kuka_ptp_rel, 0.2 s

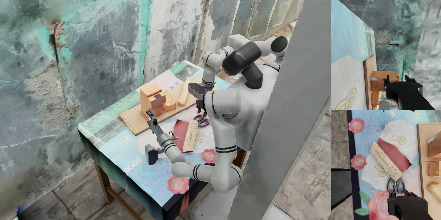R joints 68 102 -130 -100 -113 -97 187, 235 -39 71, 1 5 -100, 99 -14 0, 35. L joints 34 -108 109 90 17 40 -125, 344 236 151, 95 -32 0, 0 0 100, 63. Camera -319 825 1040, 50 -53 -69, -72 -69 0

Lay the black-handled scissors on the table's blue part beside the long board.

R: PTP_REL {A1 -0.07, A2 0.03, A3 -0.08, A4 -0.07, A5 -0.07, A6 0.01, A7 0.09}
R: GRIP(36.1)
L: GRIP(64.2)
